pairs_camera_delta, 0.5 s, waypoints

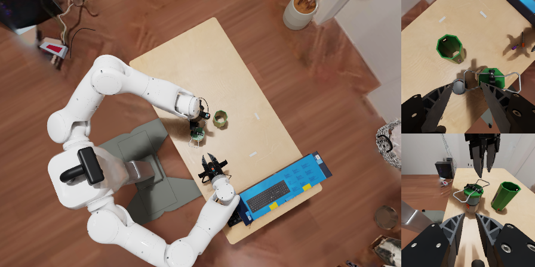R 28 115 1247, -35 -63 69, 88 -47 2, 24. L -3 -70 1255, 24 19 95, -25 96 -13, 55. Camera 1407, 0 -14 -99

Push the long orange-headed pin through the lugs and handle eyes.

R: position x=+30 y=+73 z=+33 rotation rx=-15.4 ry=+14.1 rz=-24.6 grip=+1 | L: position x=-66 y=+20 z=+3 rotation rx=-23.4 ry=+23.5 rz=+5.0 grip=+1
